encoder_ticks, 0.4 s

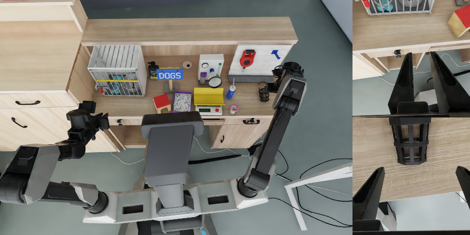R joints -31 146 -121 40 8 -16, 454 -584 99, 31 -8 -95, -24 -97 1, 80. L joints -11 81 -21 -33 0 0, 315 266 265, 82 -18 -55, -19 -98 4, 19. Camera -109 -16 997, 46 -3 -89, -10 -100 -2
1701,3709,670,2504,2144,1867,80,1921,2964,1808,1672,2048,2049,19

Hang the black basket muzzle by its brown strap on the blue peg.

1708,3730,614,2544,2156,1843,80,1921,2964,1808,1672,2048,2049,20
